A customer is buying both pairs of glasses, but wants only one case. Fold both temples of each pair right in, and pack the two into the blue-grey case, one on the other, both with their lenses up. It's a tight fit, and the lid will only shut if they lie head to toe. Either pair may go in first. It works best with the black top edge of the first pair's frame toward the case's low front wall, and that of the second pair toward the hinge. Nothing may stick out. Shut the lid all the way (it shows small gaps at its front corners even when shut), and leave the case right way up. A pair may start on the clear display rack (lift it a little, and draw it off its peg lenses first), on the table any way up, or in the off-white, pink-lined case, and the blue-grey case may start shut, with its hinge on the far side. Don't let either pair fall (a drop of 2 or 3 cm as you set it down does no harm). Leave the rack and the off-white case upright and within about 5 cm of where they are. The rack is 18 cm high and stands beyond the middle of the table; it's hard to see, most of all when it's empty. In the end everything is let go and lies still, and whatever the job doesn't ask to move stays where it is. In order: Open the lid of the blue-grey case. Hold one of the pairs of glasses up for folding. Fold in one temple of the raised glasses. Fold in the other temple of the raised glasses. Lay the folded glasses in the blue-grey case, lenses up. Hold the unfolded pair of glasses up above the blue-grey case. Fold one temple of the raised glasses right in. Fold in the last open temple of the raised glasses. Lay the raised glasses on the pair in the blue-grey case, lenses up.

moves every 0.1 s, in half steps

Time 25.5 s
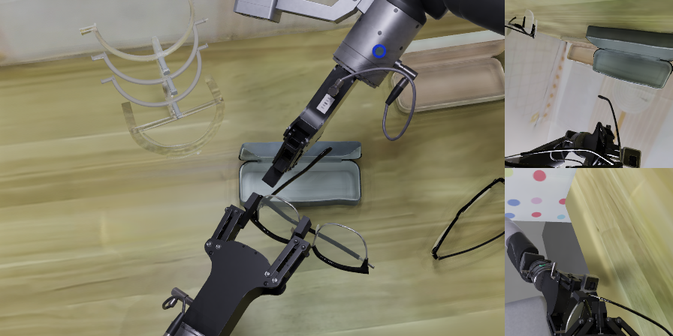C567 R501668318444554437528584547000e582593304 L506662308554496584419526553055e409645202

R462548526
R480558502
R526532479
R563500467
R563480465
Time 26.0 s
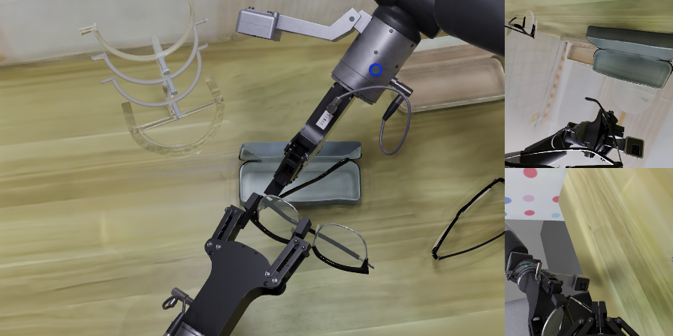C567 R504675315444554437528584547000e582597304 L506663308554496584419526553055e409645202

R544476461
R525474449
R514472444
R506478455
R497482470
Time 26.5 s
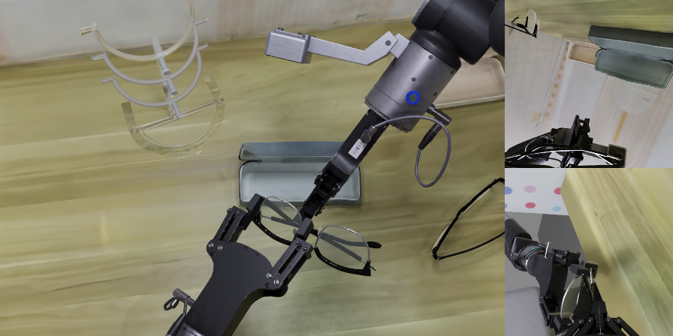C567 R510671306444556439530582549000e596591299 L506662307554496584420526553055e409645202

R491484475 L496502502
R490486477 L494504503
R495488490494498503500 L494506505
R504490504e490492505 L494506505
R521478524 L494508505
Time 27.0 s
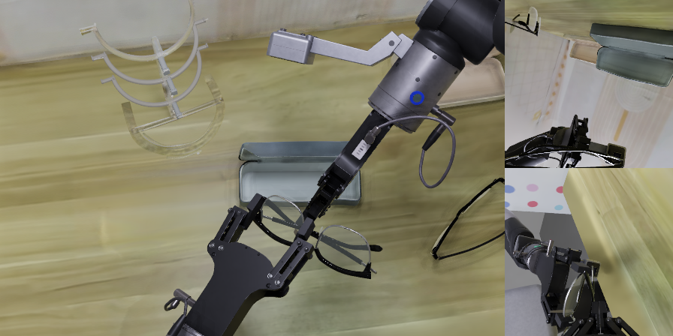C567 R511669306444554437529584547000e596590299 L506662307554496584420526553055e409645202

R534468543 L494508505
R524484538 L496500502
R508498517
hold
R502502502
R502502502
R502502502
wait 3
R524518514514488503526 L499510508484498502490
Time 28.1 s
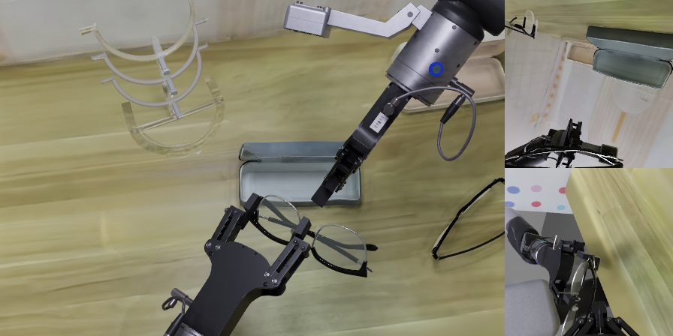C567 R516666311445556438527582550003e595588299 L505664308553499585419527552055e409645203

R545536526529476507526 L496520517466496503490
R564550536537466510519 L496522522454494505490
R578560540545458511500 L495528529446494505490e498508542
R584562534546456513500e525522489 L497528532446492507490e516524557
R585556524542454516500e535524484 L496530539447492511490
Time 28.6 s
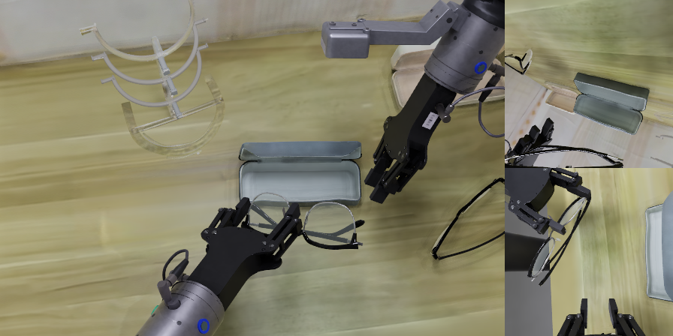C567 R535681320461574446494557582026e598589298 L503676313546545577413542528055e411648212

R575548506536450518500 L502534542451490513490
R570542495534446517500 L501538550457486516490
R563534484531444513500 L507544546462486522490
R556528482533446509500 L509544545467490528490
R545522483533446505500 L516542539473494529490
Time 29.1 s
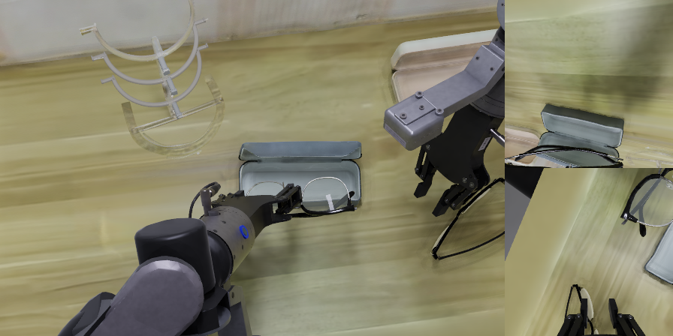C567 R553691320478588457446525580026e606589294 L503689323524579556404527503055e429657234

R539518484532448503500 L518540536477496530490
R525510487526458501500e534498474 L519530524482498524490
R519506488518470500500e530506479 L510518523490498521490e432370662
R509508491514474501500 L479516532497500528490e463376630
R511508491514474501500 L491514527494500523490
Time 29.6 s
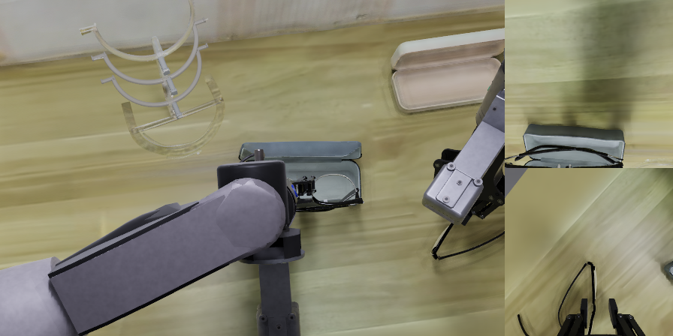C567 R561695319491596472422510562026e612588289 L506696328506590544400509497055e428640263

R505504493508486501500 L498506516497500512490
R499500494 L499500508e504480518
Le499490508
hold
hold
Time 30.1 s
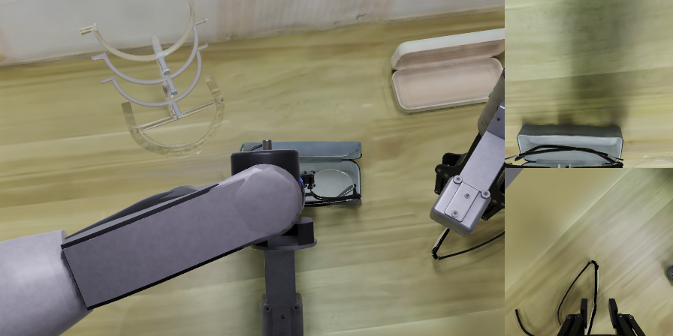C567 R561695318491596474420509559026e613587288 L505697329503590543400505497055e429634269

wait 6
L499514510
L496530521500502500490
L496532521e506484516
L500526516e506478519
L499516514
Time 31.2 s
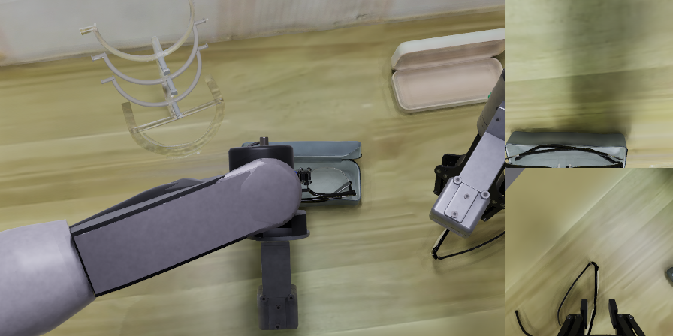C567 R561695318491596474420509559026e613588288 L505703333504590543400505498055e429632271

L499514508
R501518494500500498500e502520500 L501514506
R503538490e498528504 L501514506e505484514
R500546482 L502512504e506480516
R501542488 L499506510
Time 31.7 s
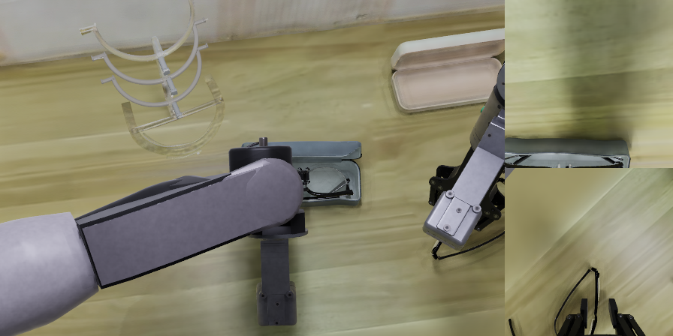C567 R560701316492596474420509559026e613591288 L505707335504590543400505498055e430630273

R503534490 L501506506
R505526491 L502504502
R504514496498500498474 L502502500500502502514
R504506500500500498474e502512498 L502500500500502500507e503488508
R502502500500500498487e504512498 Le501488508
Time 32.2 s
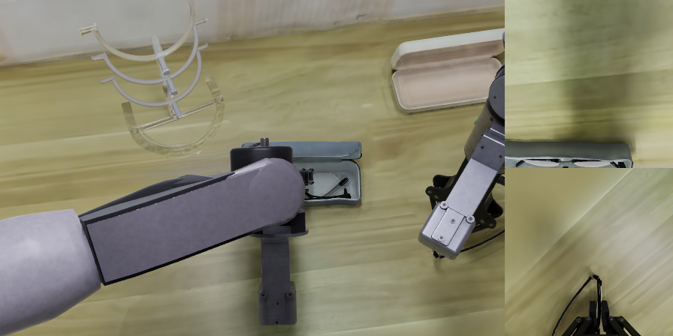C567 R561705315493596474420510559005e612593289 L505708335504590543400505498063e431629273

L498498504
hold
hold
L501488494
L501476490
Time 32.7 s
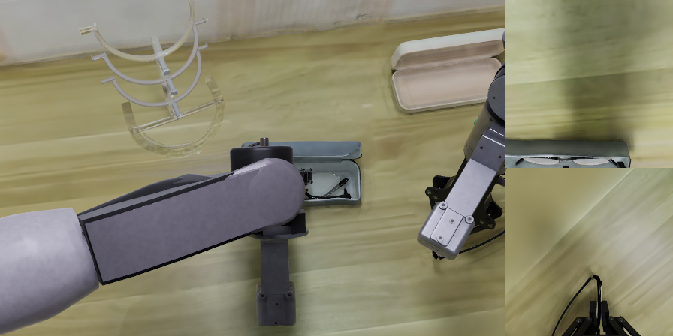C567 R560705315493596473420510559005e613594289 L505706334503590543400505498062e430628274

L500456476
L498442464
L504462478e487468509
L504488496e497474512
L496498502
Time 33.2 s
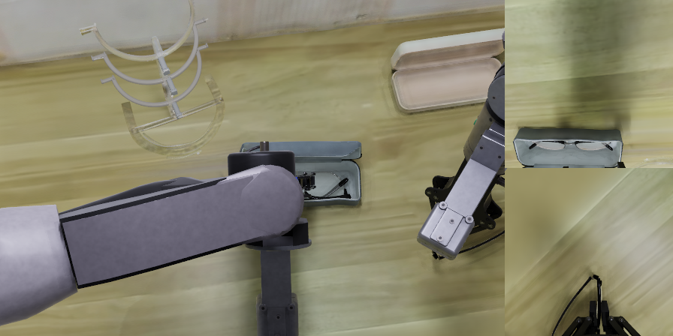C567 R560705315493596473420510559005e613594289 L505698330504590543400505498062e426623274

hold
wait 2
R502494500 L491476489506514495500
R502486500 L481452476511528489500
R500464500 L472440479521540488500
R496448502 L472438485529548487500e403448439
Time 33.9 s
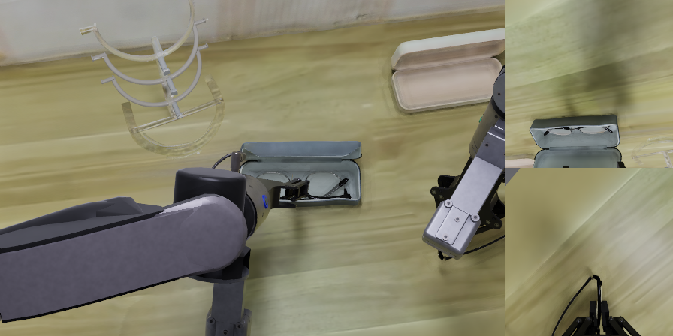C567 R562701314494596472420512559005e614593288 L503688326523583551404512524062e413617267

R471446509509486509496 L475448492533548491500
R451452511514470515496 L478458504536548496500
R425442510518454520496 L485468508534548497500
R407432511523442526496 L485470514534546497500
R397424513525438526496 L484468520534546499500
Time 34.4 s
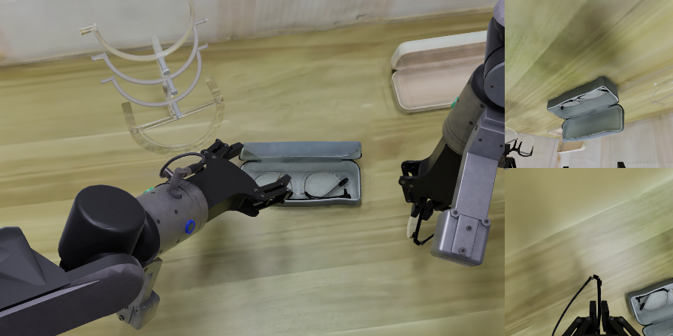C567 R546688317486598483404491526005e613588288 L501677327554562557427501568062e399608255

R397424513525440524496 L482468524534546499500
R393426513527440525496 L481462526534546497500
R393430513527440525496 L478458524532546495500
R395436511525440526496 L475450527531548493500
R397440513525442528496 L473446527531548493500
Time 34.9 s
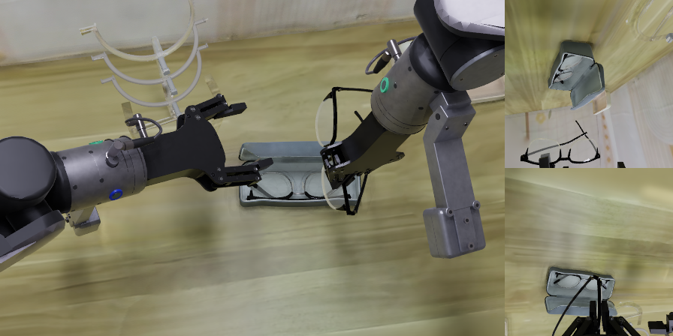C567 R519671320470595494411470467005e608584292 L498665331582542540465480592062e396604251

R421456510519456524496e487526513 L475456527525538493500
R442470506514468519496e493530509 L484462522519528494500e510508515
R468486499505484512496 L491480513510514497500e505510508
R488494497 L497494508
hold
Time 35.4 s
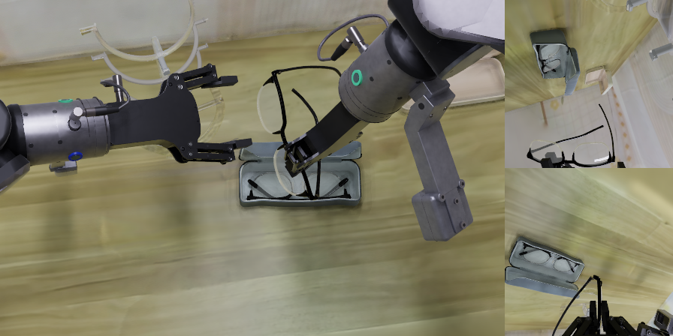C567 R509666321461592495422464448005e606588294 L495659334589535530480471594062e397604254

R498496500
R498496500
R498496500
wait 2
L515510507498498504500
L531518511499498506500
L539516510
L535516510
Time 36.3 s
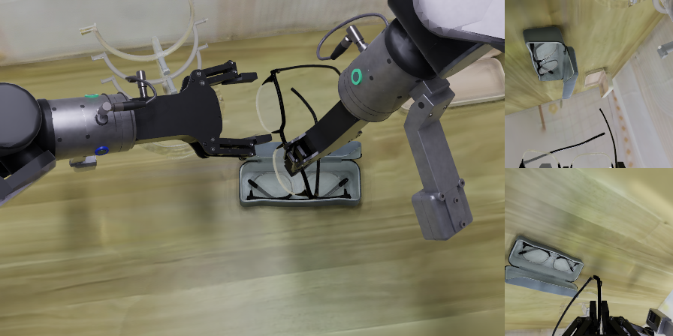C567 R509666321461592495423464448005e606588294 L501661337588537530480470593062e400605257

L525516508
L517512504
L506508501498500502483
L502506500498500500483
L500504500500500500487
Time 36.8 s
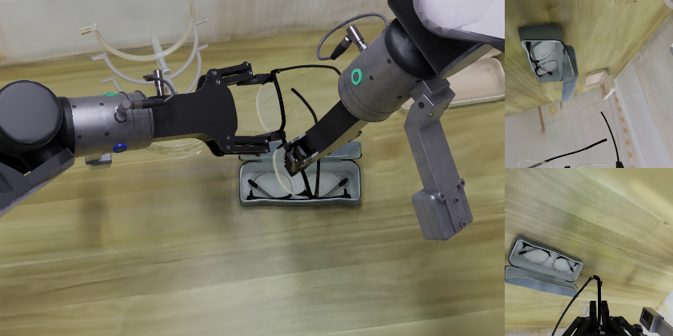C567 R509666321461592495423464448005e606588294 L504662338588537530480471594058e402606260

L500504500500500500488
L500502500500498500488
L498502498
L498502498
hold
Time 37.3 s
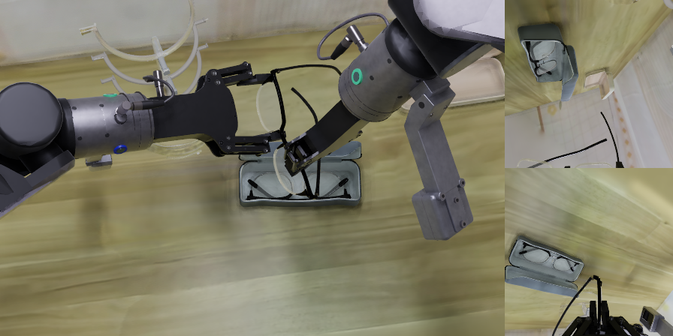C567 R509666321461592495423464448005e606588294 L504662338588537531480471593058e402606260

hold
R500500500500500500514
R500500500500500500514
R500500500500500500511
hold
hold
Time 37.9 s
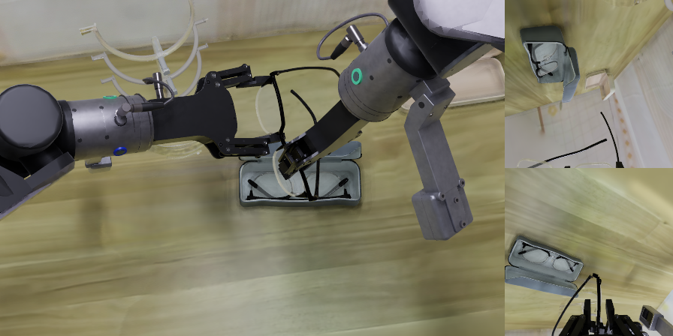C567 R509666321461592495423464448018e606588294 L504663338588537531480471594058e401606260

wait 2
R504492502
R508482501
R514468503
R519458504
R532494515501498506482
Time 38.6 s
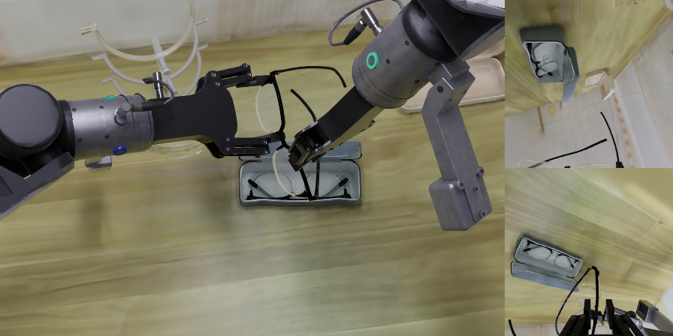C567 R512660322460591495424463447013e608586292 L504663338588537531480471594058e401606260

R544532522501496510482
R548558517495498511493
R542558518495498513500
R521556512495500507500
R503554506
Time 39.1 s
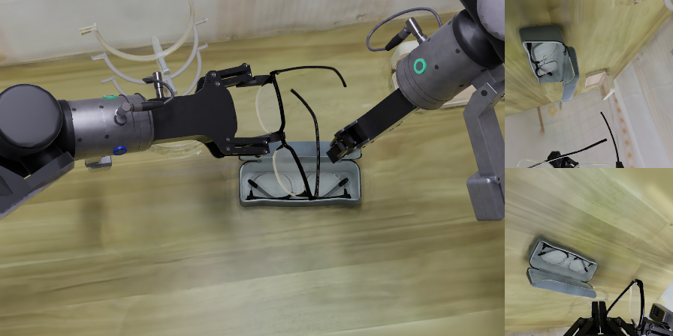C567 R520672327453588493428457445000e614596288 L504663338588537531480471593058e401606260

R476518504
R464486504e474474521
R468478503e478466518
R480482504
R492492503
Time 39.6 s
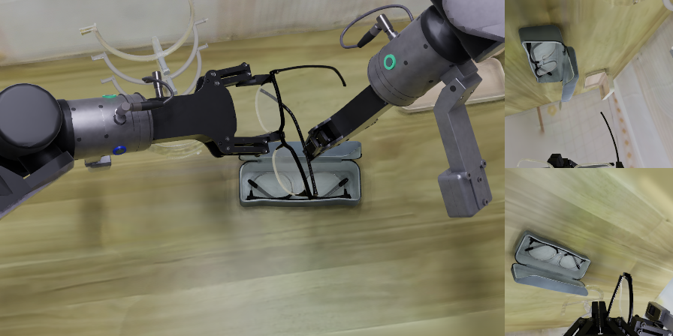C567 R514670327453588492428457445000e609593292 L504663338588537531480471593058e401606259

R494496501
R504490504
R515484509
R514476541e494480503
R509474571e474478517
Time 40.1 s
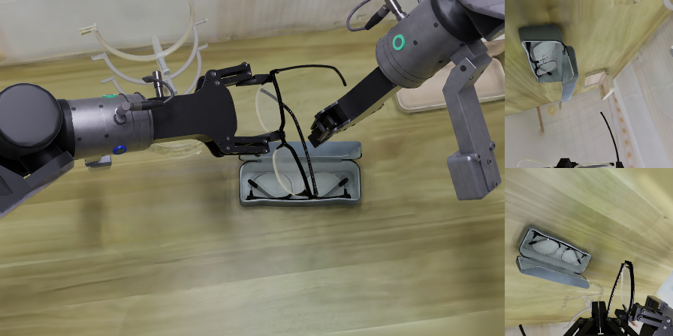C567 R515666332452587491429456445000e608591292 L504663338588537531480471593058e401606260

R505474590
R499478591
R493482587
R490488581e435476531
R484506558
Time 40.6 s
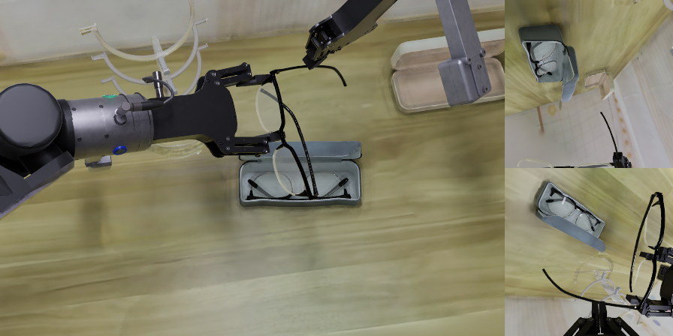C567 R514662353452587492429455445000e596588299 L504663338588537531480471593058e401606260

R482520538
R497532486
R517534448e538480482
R519526434e544468477
R514514440
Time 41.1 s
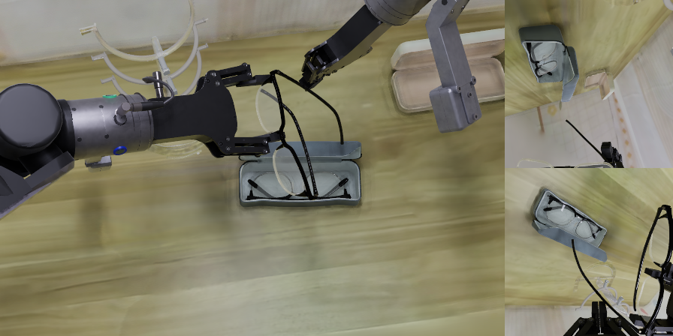C567 R513667346452587492428456446000e597585298 L504663338588537531480471593058e401606260

R496500440
R484494441
R484492459
R490496477
R497498490e496478498
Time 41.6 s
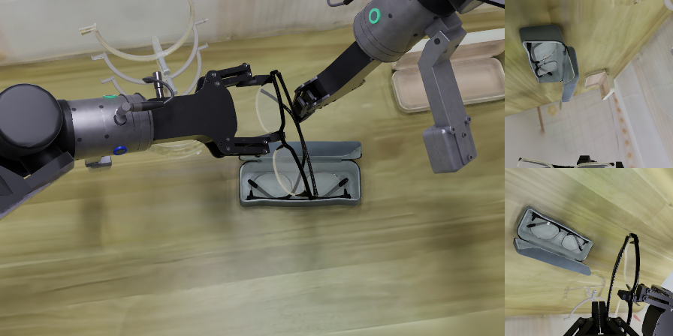C567 R510666337453588493428457446000e600582296 L504663338588537531480471594058e401606260

R497498492e494476499
R508500497
R518502502
R544478502
R564456501
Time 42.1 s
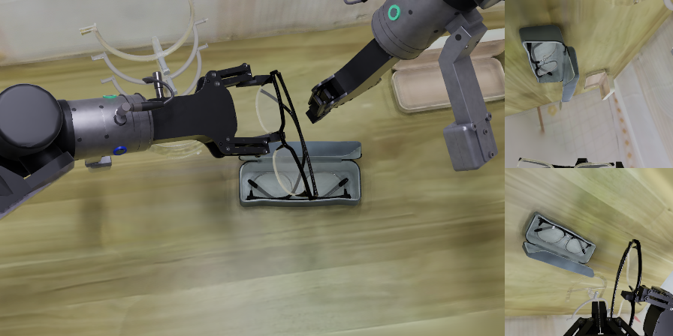C567 R516664336453588492429456445000e602579294 L504663338588537531480471593058e401606260

R541464504
R512488503e507486491
Re498490498
hold
hold
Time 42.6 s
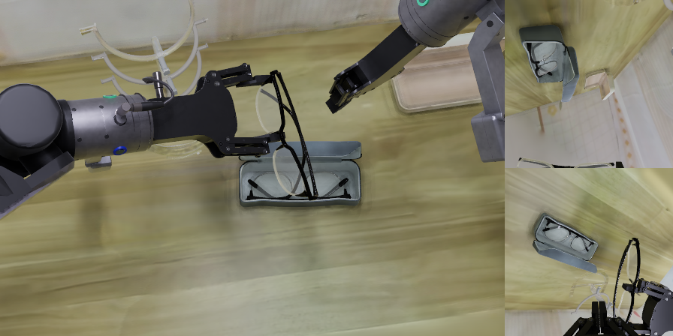C567 R520660337452588492428456446000e606577291 L504663338588537531480471593058e401606259

hold
R506498503502502500500 L501512492490488503490
R511494509 L502522482481474506490
R514490517502504502540 L503530466470462505490
R518488522504506504540 L504534459464454506490
R519484526504506504540e507482489 L505538453462454504490
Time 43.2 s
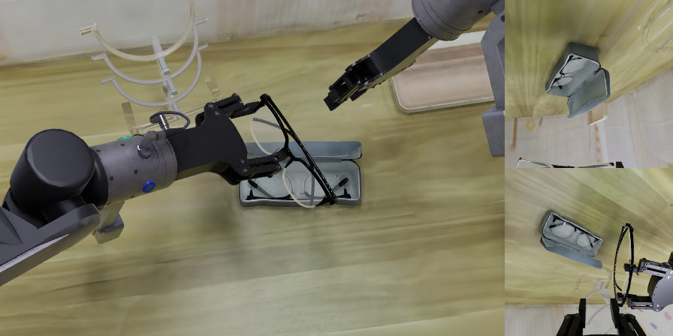C567 R523659339451587495428456446036e607576290 L503670333572551547450491586058e399607256

R519484524504506504533e503480492 L508534457462456502490
R521486526504506500520 L506536459462456502490
R521486524504506502509 L508534463462456502490
R521486524504506502500 L510536465462456502490
R521484524504506504500 L511536471462456502490
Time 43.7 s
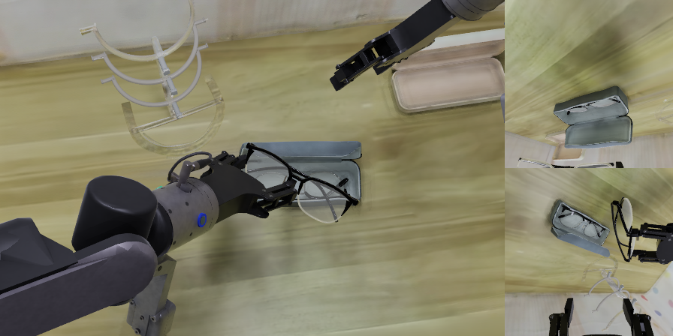C567 R527656345450586500426457448062e609574288 L503681325547572552417516553058e402613258

R521484526504506504500 L512540477460456504490e541546530
R523482528504508504500 L511542487460456506490e550546537
R525480532504508504500 L514546503461458512490
R528478533504508504500 L514550517464458518490
R525480530504508504500 L515540527474466519490
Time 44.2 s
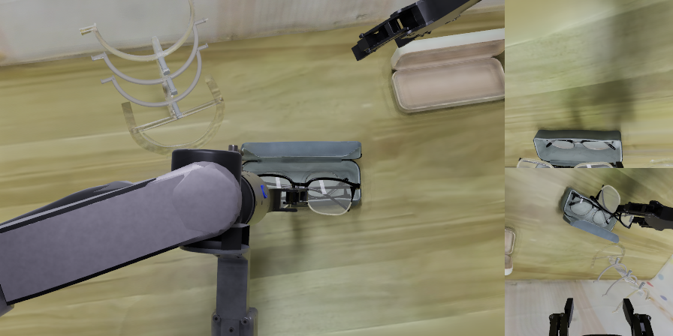C567 R533652352448585507424457451062e612575286 L504694324518592536402516509057e417621269

R521484524504506502500 L513536525480476516490
R512490515 L508518517491488509490
R503494506 L505502510e512484515
R500496502 L500498504e501482508
L498498504
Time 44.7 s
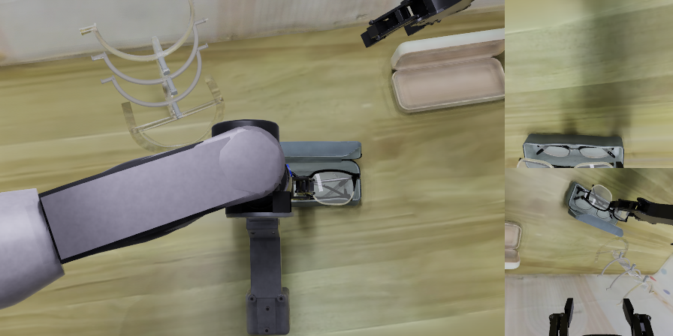C567 R535650354448585509423458452062e612575285 L505697326510595531401510501057e425621275

hold
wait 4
L499512512
L500524524
L499528526
L498528522504500500490e511490511
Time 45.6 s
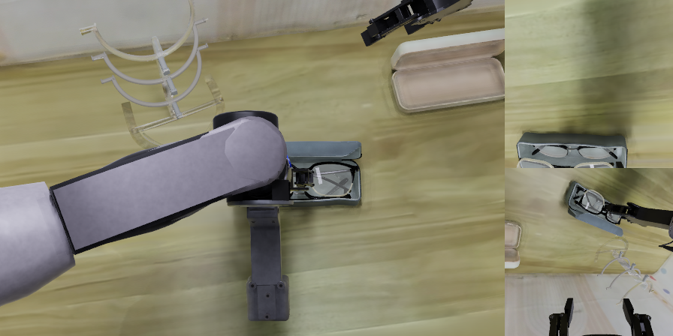C567 R535650354447585509423457452062e612575285 L506701331511594531401511501057e427622276

L497526514e507488509
L493522511506500503490
L499516506
L500514500
L500506500500500500514
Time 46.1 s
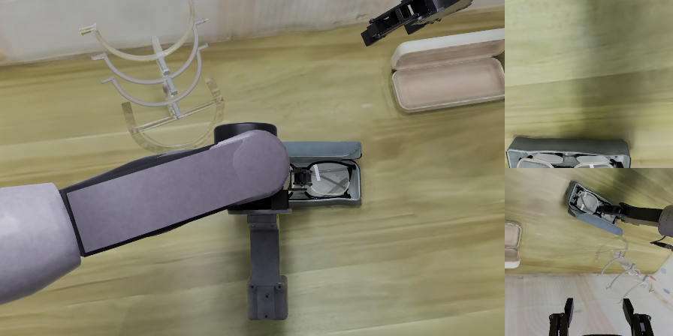C567 R535650354447585509423457452062e612575285 L505705333510593534401510501058e428621276

L498502500500500500505
hold
hold
hold
hold
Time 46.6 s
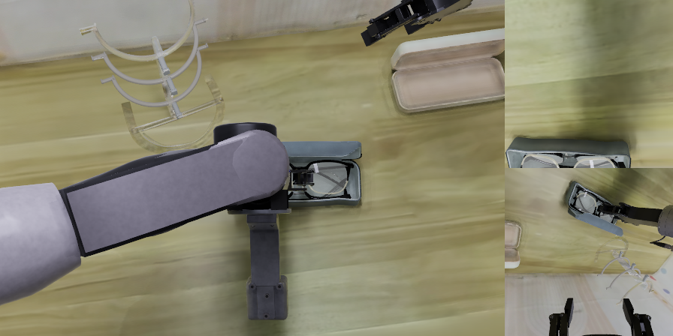C567 R535650354447585509423457452062e612575285 L505706333510593535401510501062e428621276

hold
L499490494
L499478490
L498456480e482468504
L495438472e476456504
L496458484
